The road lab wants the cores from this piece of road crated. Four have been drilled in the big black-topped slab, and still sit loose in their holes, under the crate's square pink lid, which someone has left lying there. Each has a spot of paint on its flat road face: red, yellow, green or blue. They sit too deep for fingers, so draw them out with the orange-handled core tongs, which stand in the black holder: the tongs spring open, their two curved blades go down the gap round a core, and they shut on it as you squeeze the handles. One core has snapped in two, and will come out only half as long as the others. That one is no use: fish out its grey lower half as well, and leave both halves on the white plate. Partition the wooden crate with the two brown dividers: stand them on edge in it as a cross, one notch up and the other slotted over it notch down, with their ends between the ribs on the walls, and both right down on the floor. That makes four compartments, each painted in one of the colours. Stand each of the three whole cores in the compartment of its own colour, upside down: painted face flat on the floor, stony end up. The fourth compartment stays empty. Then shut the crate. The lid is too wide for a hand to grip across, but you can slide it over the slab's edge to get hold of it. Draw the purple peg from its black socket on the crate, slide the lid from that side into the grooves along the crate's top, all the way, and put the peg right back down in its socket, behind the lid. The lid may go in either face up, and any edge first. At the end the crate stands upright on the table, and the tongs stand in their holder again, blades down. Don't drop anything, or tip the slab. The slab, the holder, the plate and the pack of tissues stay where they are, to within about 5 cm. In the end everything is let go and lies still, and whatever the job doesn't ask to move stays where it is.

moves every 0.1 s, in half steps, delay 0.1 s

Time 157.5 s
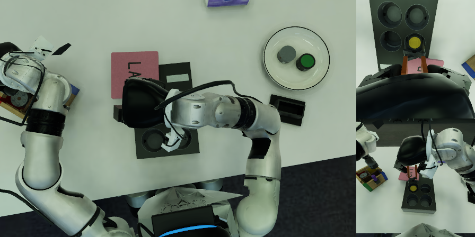C584 R480646269496599511402498482039e541644261 L419653286515599496425514565044e439623237

R499488504 L477522504502500523490
R500492502 L481528503502500523490
R500496502 L489514504501502516490
L491510505502500513490
L491510505502500511490
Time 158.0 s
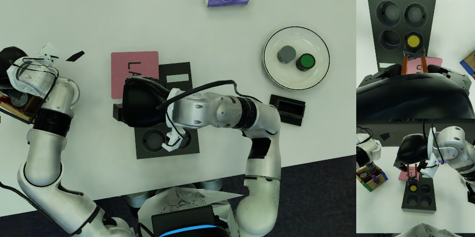C584 R480644269494599512402496482039e541644261 L416657286506600497424506565044e438626238

L493514505503500509490
L495512505503500509490
L495512505501500508490
L495512503501500508490
L495506503501500508490
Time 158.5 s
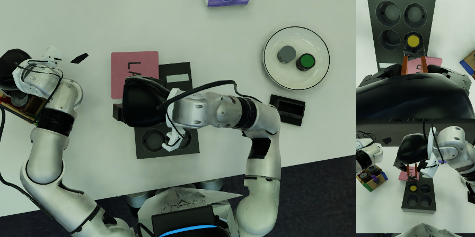C584 R480644269494599512402496482039e541644261 L415661286504600497424505565044e438628238

L495500503503500507490
L495498503501502506490
L495498503501502506490
L493496503501500506490
L494496501501500506490
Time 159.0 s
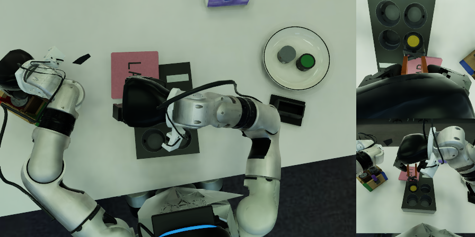C584 R480644269494599512402496482039e541644261 L416662286503600497424504565044e438629239

L496498501
hold
hold
hold
hold
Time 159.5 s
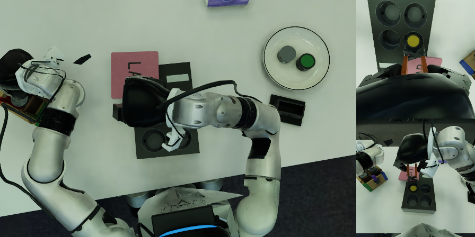C584 R480644269494599512402496482039e541644261 L415662286501600498424502565044e438629239

L502510502
L502520502498500502490
L504526503
L504522503
L504520503
L504518503
